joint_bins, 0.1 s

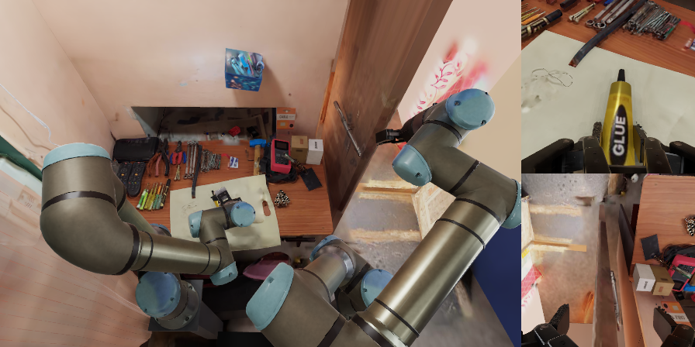R joints 45 -128 112 -96 -71 -41, 371 -366 504, 48 -1 -88, -1 100 -2, 87. L joints 21 -91 151 -139 -56 73, 354 181 111, 49 33 -81, 57 -82 0, 36. Camera -164 17 1155, 55 1 -84, 0 -100 -1

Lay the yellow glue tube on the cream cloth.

128 128 128 128 128 128 255 128 129 128 127 128 128 16
